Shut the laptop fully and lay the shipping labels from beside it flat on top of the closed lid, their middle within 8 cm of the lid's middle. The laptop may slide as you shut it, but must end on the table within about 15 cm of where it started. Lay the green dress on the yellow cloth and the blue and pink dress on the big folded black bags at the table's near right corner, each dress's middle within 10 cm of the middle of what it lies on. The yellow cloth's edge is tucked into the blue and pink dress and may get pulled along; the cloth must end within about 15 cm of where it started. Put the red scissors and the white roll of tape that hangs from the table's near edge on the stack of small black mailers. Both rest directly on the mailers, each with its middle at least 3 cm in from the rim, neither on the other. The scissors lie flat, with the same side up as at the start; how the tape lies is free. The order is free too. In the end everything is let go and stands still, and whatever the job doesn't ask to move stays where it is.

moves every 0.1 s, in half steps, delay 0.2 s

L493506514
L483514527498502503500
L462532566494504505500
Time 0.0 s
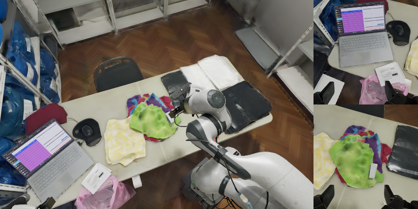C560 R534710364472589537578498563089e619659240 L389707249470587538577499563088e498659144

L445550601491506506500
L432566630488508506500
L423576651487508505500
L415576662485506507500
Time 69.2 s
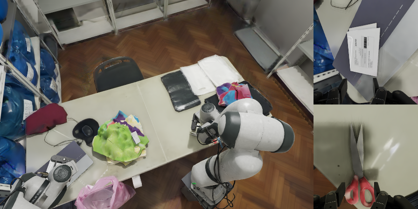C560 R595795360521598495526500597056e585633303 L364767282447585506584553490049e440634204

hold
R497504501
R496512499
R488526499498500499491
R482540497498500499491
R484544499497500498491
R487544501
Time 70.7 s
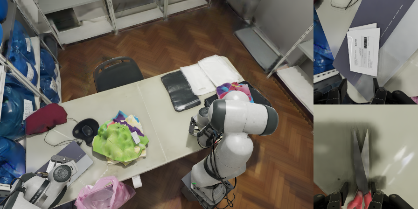C560 R592804358520598494527501596045e580637317 L364767282447585506584553490049e440634204

R500500500500500500500
hold
hold
hold
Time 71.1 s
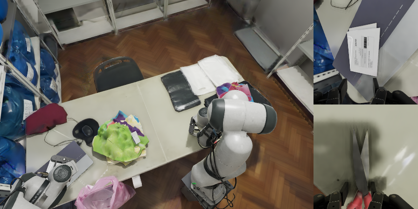C560 R592805358520598494527501596045e580637318 L364767282447585506584553490049e440634204

R500500500500500500460
R500500500500500500460
R501500498500500500460
R500502493498500499468
R501504491498500499477
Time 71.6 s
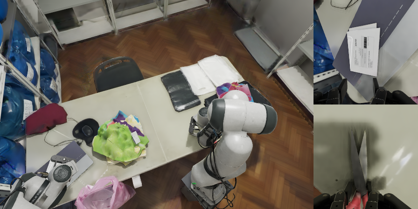C560 R592805358519598494527500596032e580637318 L364767282447585506584553490049e440634204

R501504491498500499479
R501504491498500499479
R501504491498500499479
R501504491
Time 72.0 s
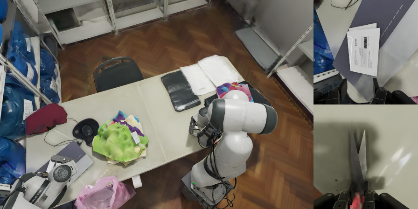C560 R592805359519598495527500596021e580637318 L364767282447585506584553490049e440634204

R501504491
R500504493
R500504493
R500504493
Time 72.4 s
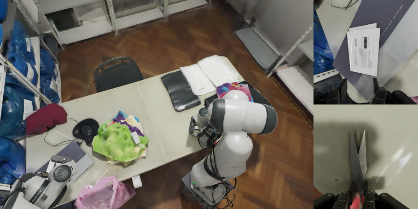C560 R592805359520598495527500596021e580637318 L364767282447585506584553490049e440634204

R500504493
R500504493
R500504493
R500504493
R500504493
R500504493
R500504493
R500504493
R500504493
R500504493
R500504493
R500504493
R500490493
R500478493
R501444496
R500410500
R491388528502502501490
R479376551505506503490
R463400596504518505490
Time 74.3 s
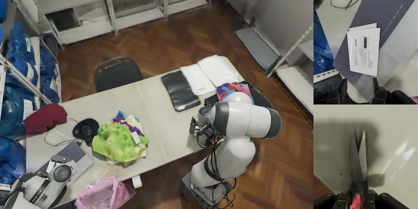C560 R594802356521597492528502596021e581635314 L364767282447585506584553490049e440634204

R451426634504530505490
R445456671503538502490
R444478694501544498490
R444496704498546496490
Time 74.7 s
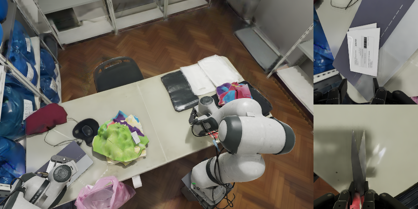C560 R590788368518598492540500592021e583632301 L364767282447585506584553490049e440634204

R442506710496548495490
R440512714495548497490
R437512714495550497490
R434510715497550498490
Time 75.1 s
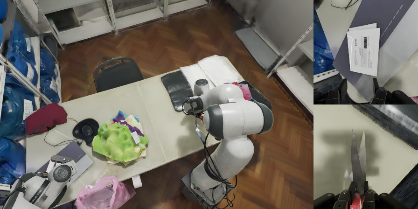C560 R583786394515598489561500579021e574637317 L364767282447585506584553490049e440634204

R432508715497552501490
R429506716497552501490
R429504716498552503490
R434518688498544503490
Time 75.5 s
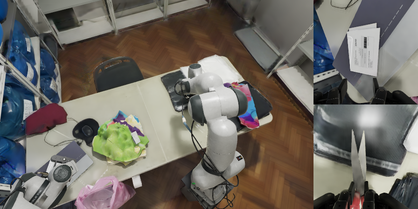C560 R576787421514598484580498560021e565649336 L364767282447585506584553490049e440634204

R439534659499536504490
R449556608498522506490
R458568571498512506490
R464560541498504506490
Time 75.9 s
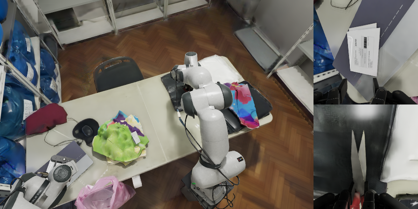C560 R571791444512598482591497541021e561666351 L364767282447585506584553490049e440634204

R466544528500502507490
R465520527502500508490
R465504527503500509490
R463500525503500509490
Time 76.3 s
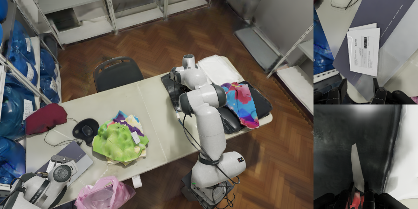C560 R571801448513597479592496538021e560676358 L364767282447585506584553490049e440634204

R464500524503502509490
R465500522503502509524
R465500522503502509524
R465500522503500509524
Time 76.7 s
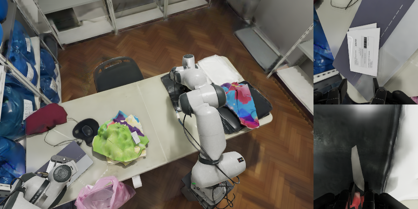C560 R570802449513597480592496538021e560677358 L364767282447585506584553490049e440634204

R467502516502500508516
R479498510501498506506
R491496503
R498496499
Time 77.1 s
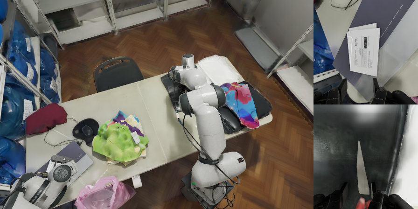C560 R567802451509598481593499537045e560678359 L364767282447585506584553490049e440634204

R502496497
R503496495
R503496495
R503496495
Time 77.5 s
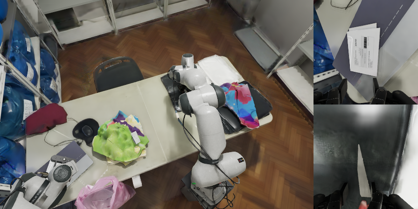C560 R566802452508598481593499537044e560678359 L364767282447585506584553490049e440634204

R503496495
R502496497
R502496497
R501496498
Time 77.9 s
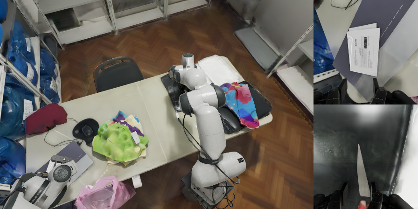C560 R566802452508598481593500538044e561678359 L364767282447585506584553490049e440634204

R501496498
R501496498
R501496498
R501496498
R501496498
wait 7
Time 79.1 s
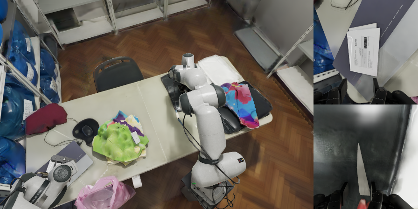C560 R566802452508598481592500538044e561678359 L364767282447585506584553490049e440634204

R499486497
R499470497
R499430497
R499396497
R491378482
R485374465
R466404423502500497500
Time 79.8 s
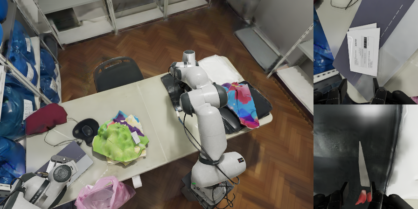C560 R566792452507598481593501537044e561674356 L364767282447585506584553490049e440634204

R449434387
R430466347505504496508
R419486325508504496508
R415496310511506498510
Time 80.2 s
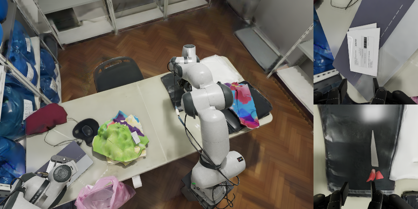C560 R560777444506598480592502538045e561661347 L364767282447585506584553490049e440634204

R415496303513506499500
R418492302513506499507
R418488305514506500500
R415486310516506501508
